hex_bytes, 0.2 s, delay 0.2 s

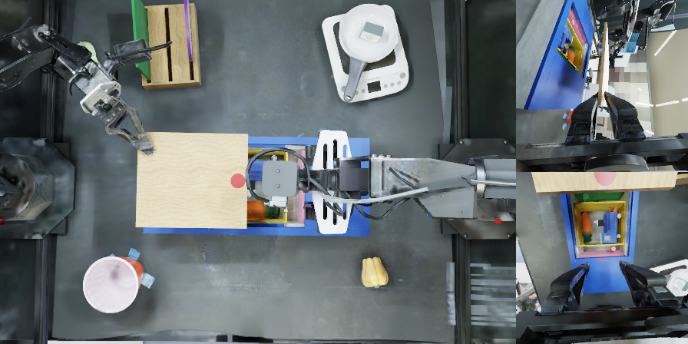R 92 684 21, -28 96 0, 2 0 100, 58. L -171 648 79, 71 20 -68, 14 -98 -15, 6. Camera 848, 1 100 6, 100 -1 0

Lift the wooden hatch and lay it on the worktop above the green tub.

7E58088757FF80A80100072C7D1718800800800FFF
